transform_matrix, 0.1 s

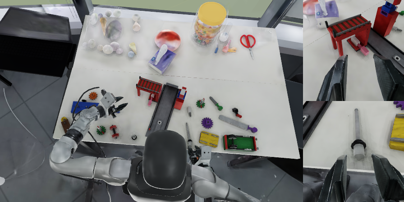R 146 -156 33, 80 27 -54, 16 -95 -25, 31. L 296 178 159, 62 -69 -38, -74 -67 1, 31. Camera -41 37 993, 39 2 -92, 9 -100 2
right matrix: 0.585 0.156 0.796 0.146 -0.117 -0.955 0.274 -0.156 0.802 -0.253 -0.540 0.033; gripper: 0.031
left matrix: 0.261 -0.739 0.622 0.296 -0.275 -0.674 -0.686 0.178 0.925 0.008 -0.379 0.159; gripper: 0.031

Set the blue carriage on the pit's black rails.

right matrix: 0.605 0.152 0.782 0.149 -0.109 -0.956 0.271 -0.154 0.789 -0.249 -0.562 0.025
left matrix: 0.262 -0.738 0.622 0.297 -0.274 -0.675 -0.685 0.178 0.926 0.009 -0.378 0.159; gripper: 0.032
